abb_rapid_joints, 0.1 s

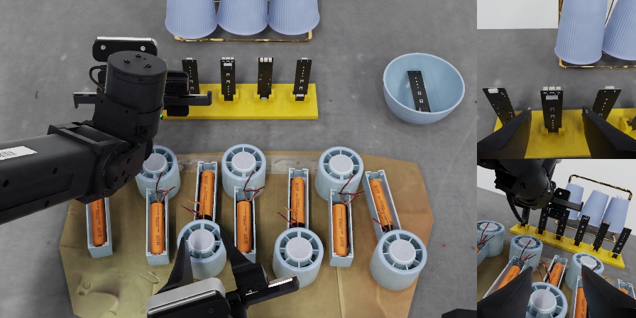R joints 72 111 41 64 60 -9, 275 40 121, 97 21 -9, 22 -95 23, 40. L joints -25 116 72 17 -22 -11, 533 123 102, 90 -1 -44, -1 -100 -1, 39. Camera 2 -1 700, 55 1 -83, 1 -100 0
T_ROB_R: MoveAbsJ [72.0,111.2,41.2,64.3,59.6,-8.9], vmax, fine, tool0;
T_ROB_R: g_MoveTo 39.8;
T_ROB_L: MoveAbsJ [-24.7,116.1,72.3,17.3,-22.1,-10.8], vmax, fine, tool0;
T_ROB_L: g_MoveTo 39.3;

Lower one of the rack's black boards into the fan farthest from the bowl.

T_ROB_R: MoveAbsJ [71.9,111.3,41.1,64.3,59.1,-8.9], vmax, fine, tool0;
T_ROB_R: g_MoveTo 39.4;
T_ROB_L: MoveAbsJ [-24.6,116.5,72.5,17.4,-22.2,-11.0], vmax, fine, tool0;
T_ROB_L: g_MoveTo 39.2;
